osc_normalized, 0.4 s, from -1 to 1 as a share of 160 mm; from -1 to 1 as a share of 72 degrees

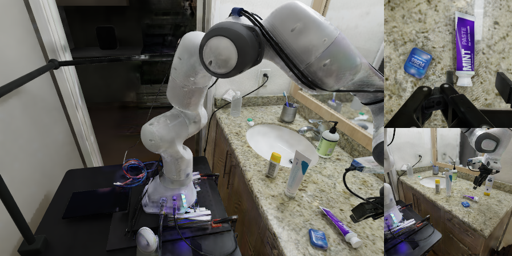R 491 -310 116, 1 30 -95, 100 -2 0, 58. Camera -47 -583 625, 14 84 -52, 99 -17 0

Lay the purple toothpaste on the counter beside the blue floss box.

done
